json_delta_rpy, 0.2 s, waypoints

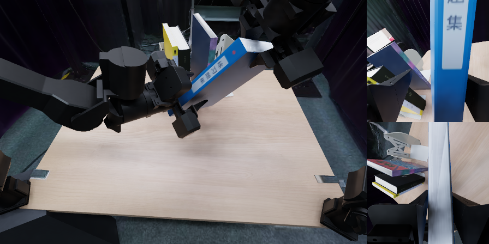R 211 -144 275, 43 16 -89, -76 -47 -45, 24. L 221 -46 180, 63 -74 -23, -75 -48 -46, 69. Camera -119 -38 465, 64 4 -77, 6 -100 0

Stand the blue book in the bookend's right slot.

{"right": {"position": {"x": 0.5, "y": 0.4, "z": 3.0}, "rotation": {"roll": 0.4, "pitch": -0.9, "yaw": -0.5}, "grip": 0.11}, "left": {"position": {"x": -0.9, "y": 1.6, "z": -4.5}, "rotation": {"roll": 1.0, "pitch": 0.1, "yaw": -0.3}, "grip": 0.82}}
